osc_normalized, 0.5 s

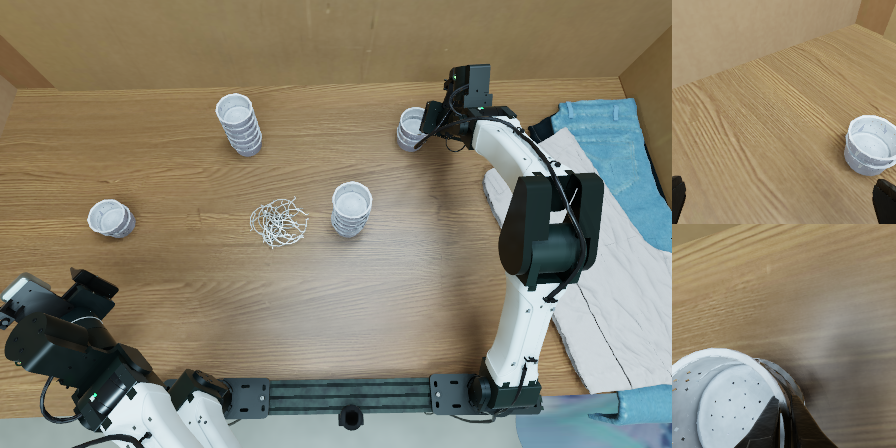R 580 -208 80, 59 13 -80, -12 -96 -24, 6. L 173 480 196, 56 74 -39, 80 -61 0, 91. Camera 75 32 801, 33 -2 -94, -2 -100 1

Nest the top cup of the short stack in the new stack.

[0.017, 0.009, 0.276, 0.005, -0.128, 0.004, 1.00, 0.000, 0.000, 0.000, 0.000, 0.000, 0.000, -1.00]
